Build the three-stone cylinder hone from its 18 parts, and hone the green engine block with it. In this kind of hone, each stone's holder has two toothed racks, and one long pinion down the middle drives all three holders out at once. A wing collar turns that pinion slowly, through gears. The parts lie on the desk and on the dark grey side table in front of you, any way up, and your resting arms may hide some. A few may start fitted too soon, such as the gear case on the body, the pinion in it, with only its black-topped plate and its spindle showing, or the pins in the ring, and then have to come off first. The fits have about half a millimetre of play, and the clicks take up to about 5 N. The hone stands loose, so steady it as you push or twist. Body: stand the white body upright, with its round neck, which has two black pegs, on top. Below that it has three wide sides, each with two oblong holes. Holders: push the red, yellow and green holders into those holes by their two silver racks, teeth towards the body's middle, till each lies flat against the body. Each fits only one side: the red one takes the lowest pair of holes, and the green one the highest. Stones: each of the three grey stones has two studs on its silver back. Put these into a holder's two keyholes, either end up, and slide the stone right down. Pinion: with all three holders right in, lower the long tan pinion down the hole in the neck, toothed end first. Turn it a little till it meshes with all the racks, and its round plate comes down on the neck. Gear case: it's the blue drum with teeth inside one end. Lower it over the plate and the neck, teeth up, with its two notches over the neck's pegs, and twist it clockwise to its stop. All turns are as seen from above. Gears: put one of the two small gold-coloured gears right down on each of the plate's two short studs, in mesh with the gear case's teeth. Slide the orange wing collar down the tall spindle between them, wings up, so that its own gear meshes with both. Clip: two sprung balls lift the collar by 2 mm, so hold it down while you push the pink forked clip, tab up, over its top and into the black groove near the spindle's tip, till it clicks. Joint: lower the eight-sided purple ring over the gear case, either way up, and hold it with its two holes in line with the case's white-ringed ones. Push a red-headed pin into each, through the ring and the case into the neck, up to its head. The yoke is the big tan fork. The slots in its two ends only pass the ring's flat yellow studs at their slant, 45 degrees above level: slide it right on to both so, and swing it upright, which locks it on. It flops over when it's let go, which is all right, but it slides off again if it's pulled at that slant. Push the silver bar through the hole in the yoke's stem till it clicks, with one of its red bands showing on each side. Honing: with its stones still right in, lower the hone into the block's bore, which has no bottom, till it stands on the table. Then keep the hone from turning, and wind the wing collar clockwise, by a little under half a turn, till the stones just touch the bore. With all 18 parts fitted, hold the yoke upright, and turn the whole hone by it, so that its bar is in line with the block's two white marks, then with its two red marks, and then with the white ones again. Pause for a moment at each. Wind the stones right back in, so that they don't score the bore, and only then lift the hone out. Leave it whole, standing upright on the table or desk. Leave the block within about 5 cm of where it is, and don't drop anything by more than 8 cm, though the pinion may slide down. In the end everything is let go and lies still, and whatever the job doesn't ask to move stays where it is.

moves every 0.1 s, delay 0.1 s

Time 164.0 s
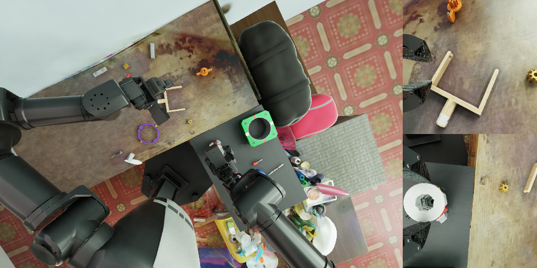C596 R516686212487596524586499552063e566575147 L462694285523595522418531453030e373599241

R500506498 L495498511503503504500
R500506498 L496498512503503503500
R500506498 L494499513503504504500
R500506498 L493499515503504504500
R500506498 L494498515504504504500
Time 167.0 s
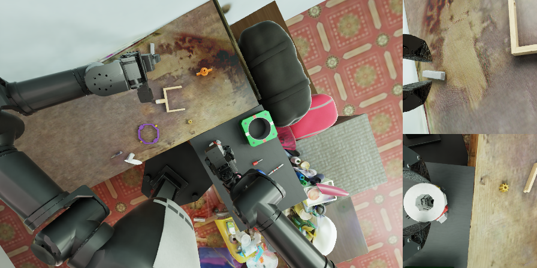C596 R516686212487596524586499552063e566575147 L446692317501589546400505493030e379596246

R500506498 L498500504501501501500
R500506498 L499501504501502501500
R500506498 L499500504
R500506498 L498500503501501501500
R500506498 L499500503
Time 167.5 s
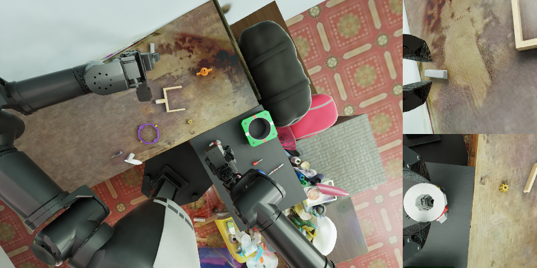C596 R516686212487596524586499552063e566575147 L445692319500588547400503495030e379596246

R500506498 L499500502501501501500
R500506498 L499500502
R500506498 L499501502
R500506498 L499500503501501501500
R500506498 L499500502
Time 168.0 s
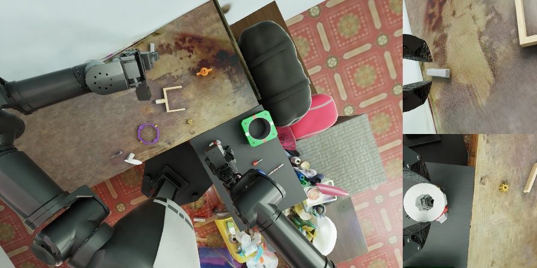C596 R516686212487596524586499552063e566575147 L445692320500587549400502496030e380596246

R500506498 L499501501
R500506498 L499501502500501501500
R500506498 L499500503
R500506498 L499500503501501501500
R500506498 L499500502
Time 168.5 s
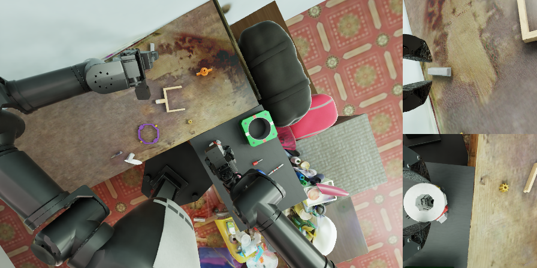C596 R516686212487596524586499552063e566575147 L444692321499587549400500498030e380596247

R500506498
R500506498
R500506498
R500506498
R500506498
R500506498
R500506498
R500506498
R500506498
R500506498
R500506498
R500506498
R500506498
R500506498 L500505503
R500506498 L500510506
R500506498 L498512507
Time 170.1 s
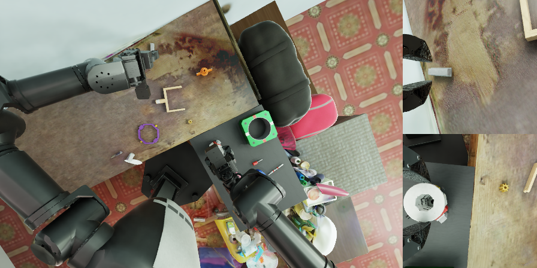C596 R516686212487596524586499552063e566575147 L444693322500587550400500499030e381596247

R500506498 L498512507
R500506498 L498512507
R500506498 L499512507500500502500
R500506498 L499508505
R500506498 L500507504
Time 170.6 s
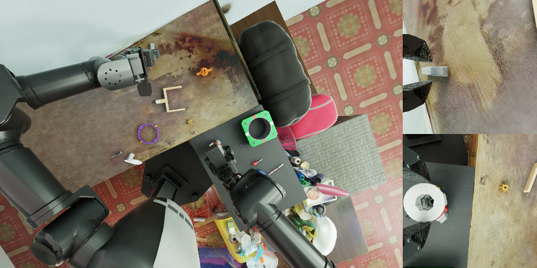C596 R516686212487596524586499552063e566575147 L444699325499587550400499499030e386595250

R500506498 L499508505
R500506498 L499508504
R500506498 L499505503
R500506498 L499502501500500500470
R500506498 L499500501500500500470
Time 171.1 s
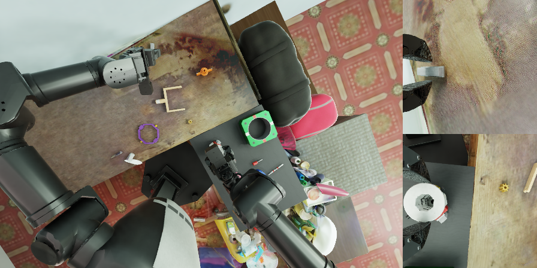C596 R516686212487596524586499552063e566575147 L444702327498587550400499499026e388596251

R500506498 L500500501500499500479
R500506498 L500500501500499500484
R500506498 L500500500500500500484
R500506498 L499500500499500500484
R500506498 L499494500
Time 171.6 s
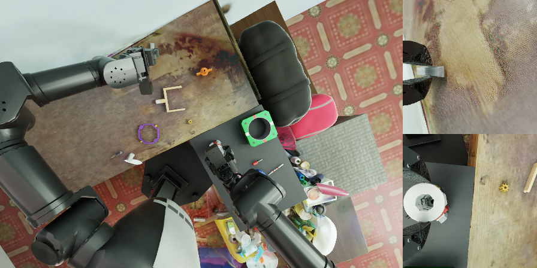C596 R516686212487596524586499552063e566575147 L444702327498587550400499499017e388596251

R500506498 L500488500
R500506498 L501488501
R500506498 L502487502
R500506498 L501486501
R500506498 L502484502
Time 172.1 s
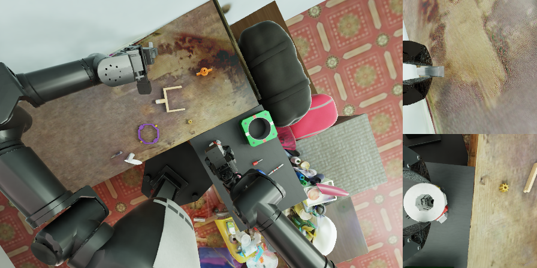C596 R516686212487596524586499552063e566575147 L443698327498587549400498498017e386595250

R500506498 L502489501
R500506498 L502494501
R500506498 L501498501
R500506498 L501498501
R500506498 L501498501
R500506498 L501499501
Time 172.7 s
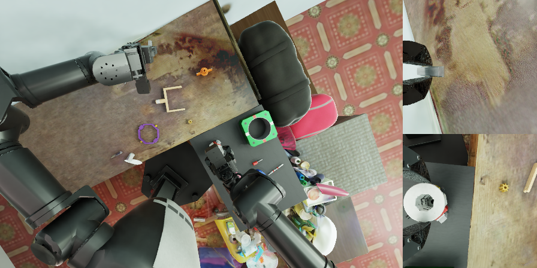C596 R516686212487596524586499552063e566575147 L443695327498587549400499498017e385594250

R500506498
R500506498
R500506498
R500506498
R500506498
R500506498
R500506498
R500506498 L503498495499498498490
R500506498 L506497489498497496490
R500506498 L506496486497496496490
R500506498 L505496489497497497490
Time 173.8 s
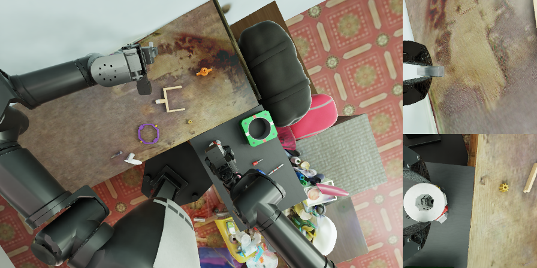C596 R516686212487596524586499552063e566575147 L445694324500588547400502495017e384595249

R500506498 L506496490497497496490
R500506498 L505496488497496496490
R500506498 L506496487497496496490
R500506498 L507496487497496496490
R500506498 L506495487497496496490
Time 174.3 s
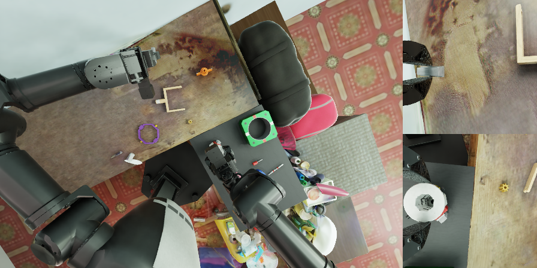C596 R516686212487596524586499552063e566575147 L448692318503591542401508488017e381595247

R500506498 L505496490498497497490
R500506498 L505496490497497497490
R500506498 L505496488497496496490
R500506498 L506496488497495495490
R500506498 L506497486496496496490
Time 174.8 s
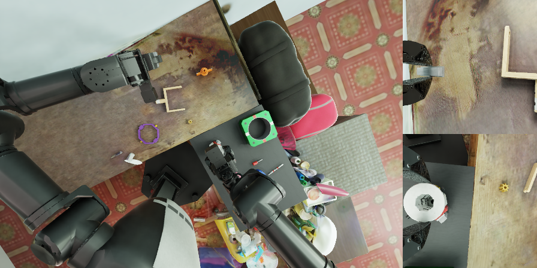C596 R516686212487596524586499552063e566575147 L451690312506592538403514481017e379596246

R500506498 L506495487497496496490
R500506498 L507495487497496496490
R500506498 L506496486497496496490
R500506498 L506496487497496496490
R500506498 L506497486496496496490
